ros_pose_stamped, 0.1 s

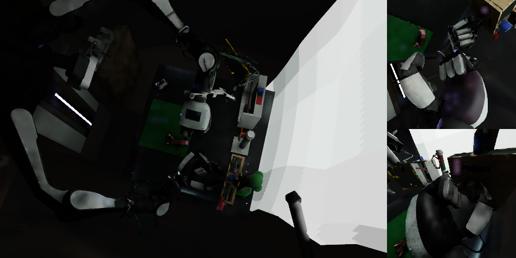R 585 -140 116, 99 -3 -10, -3 -100 1, 17, tips 20 93 72, 20 50 76, 16 74 8, 35 72 0, 52 73 -14. L 447 13 153, -42 -8 -91, 17 -99 0, 34, tips 32 -99 70, 30 -38 71, 21 -72 11, 36 -69 -3, 50 -67 -14. Camera 531 -268 1162, -7 25 -97, 97 26 0
right_pose: {position: {x: 0.5847, y: -0.1398, z: 0.1164}, orientation: {x: 0.742, y: -0.006, z: 0.670, w: 0.015}}
right_gripper: {position: 0.0173}
right_thumb: {thumb_x: 0.0195, thumb_y: 0.0934, thumb_z: 0.0718}
right_index: {index_x: 0.0201, index_y: 0.0503, index_z: 0.0758}
right_middle: {middle_x: 0.0159, middle_y: 0.0743, middle_z: 0.0085}
right_ring: {ring_x: 0.0352, ring_y: 0.0724, ring_z: -0.0004}
right_little: {little_x: 0.0515, little_y: 0.0731, little_z: -0.0142}
left_pose: {position: {x: 0.4471, y: 0.0133, z: 0.1529}, orientation: {x: 0.972, y: 0.084, z: -0.216, w: 0.021}}
left_gripper: {position: 0.0344}
left_thumb: {thumb_x: 0.0325, thumb_y: -0.0993, thumb_z: 0.0696}
left_index: {index_x: 0.0303, index_y: -0.0376, index_z: 0.0707}
left_middle: {middle_x: 0.0205, middle_y: -0.0718, middle_z: 0.0115}
left_ring: {ring_x: 0.0356, ring_y: -0.0695, ring_z: -0.0030}
left_little: {little_x: 0.0501, little_y: -0.0675, little_z: -0.0144}

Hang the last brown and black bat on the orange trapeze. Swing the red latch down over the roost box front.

right_pose: {position: {x: 0.5846, y: -0.1398, z: 0.1165}, orientation: {x: 0.742, y: -0.006, z: 0.670, w: 0.013}}
right_gripper: {position: 0.0343}
right_thumb: {thumb_x: 0.0196, thumb_y: 0.0934, thumb_z: 0.0718}
right_index: {index_x: 0.0201, index_y: 0.0497, index_z: 0.0761}
right_little: {little_x: 0.0515, little_y: 0.0731, little_z: -0.0141}
left_pose: {position: {x: 0.4471, y: 0.0140, z: 0.1528}, orientation: {x: 0.973, y: 0.083, z: -0.216, w: 0.021}}
left_gripper: {position: 0.0401}
left_thumb: {thumb_x: 0.0325, thumb_y: -0.0989, thumb_z: 0.0695}
left_index: {index_x: 0.0303, index_y: -0.0380, index_z: 0.0706}
left_little: {little_x: 0.0500, little_y: -0.0675, little_z: -0.0145}
